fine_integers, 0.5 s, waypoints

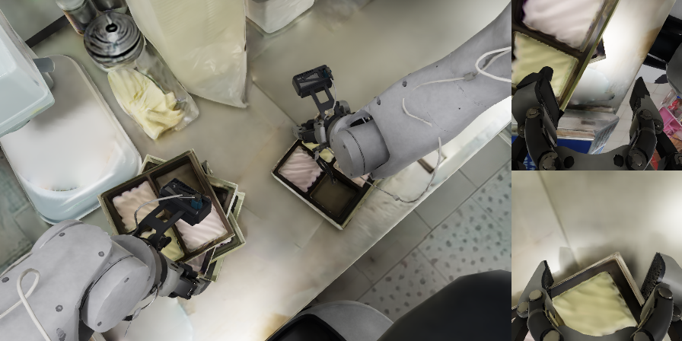R 427 -334 23, 55 -17 -82, -29 -96 0, 101. L 338 53 185, -7 -22 -97, -94 -31 14, 79. Camera 225 -2 881, 22 -18 -96, -64 -77 0
42692,-33449,2304,28778,-4300,9120,10095,33814,5280,18511,23693,-16996,1136,7882

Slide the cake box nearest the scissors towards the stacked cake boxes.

38364,-31584,3623,29578,-2540,8731,10013,33579,3156,18505,23542,-17192,1100,7885
